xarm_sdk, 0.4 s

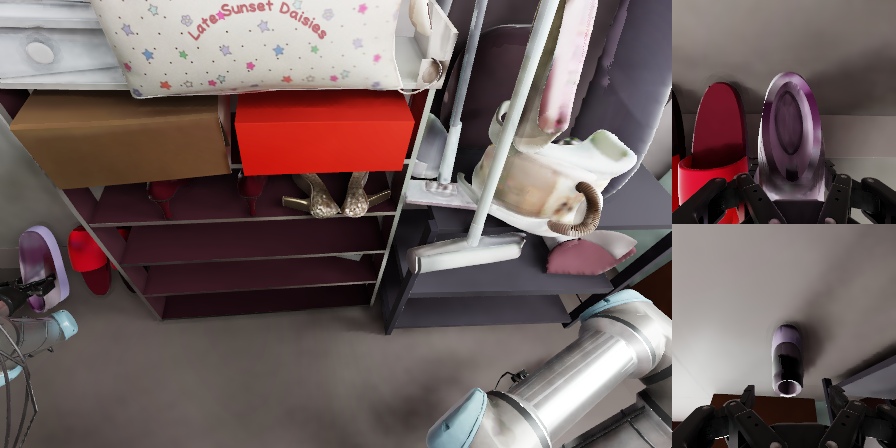R 268 -641 137, 23 -74 -63, 96 29 0, 87. L 728 785 144, 86 -2 -51, 1 100 -1, 72. Camera 87 0 1134, 62 -11 -77, -10 -99 6
right.set_servo_cartesian([267.6, -640.6, 136.9, 179.9, 50.9, 106.9])
right.set_gripper_position(844)
left.set_servo_cartesian([727.8, 784.7, 144.4, -179.3, 59.2, 179.8])
left.set_gripper_position(700)

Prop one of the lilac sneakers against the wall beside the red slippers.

right.set_servo_cartesian([266.0, -641.2, 132.9, 179.7, 51.2, 106.2])
left.set_servo_cartesian([729.6, 785.8, 142.7, -179.3, 59.2, 179.6])
left.set_gripper_position(305)
